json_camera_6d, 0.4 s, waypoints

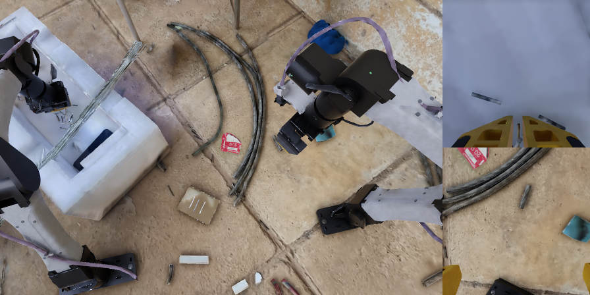R 188 -46 632, -8 23 97, 71 -67 22, 94. L -473 -126 809, -6 16 99, 94 -32 11, 6. Camera 796, -3 -34 -94
{"right": {"position": [0.188, -0.046, 0.632], "rotation": [-0.696, -0.711, 0.105, 0.713, -0.666, 0.217], "gripper": 0.094}, "left": {"position": [-0.473, -0.126, 0.809], "rotation": [-0.336, -0.933, 0.133, 0.940, -0.323, 0.107], "gripper": 0.006}}

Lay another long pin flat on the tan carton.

{"right": {"position": [0.188, -0.046, 0.632], "rotation": [-0.696, -0.711, 0.105, 0.713, -0.667, 0.217], "gripper": 0.094}, "left": {"position": [-0.471, -0.120, 0.816], "rotation": [-0.337, -0.928, 0.156, 0.940, -0.324, 0.104], "gripper": 0.005}}
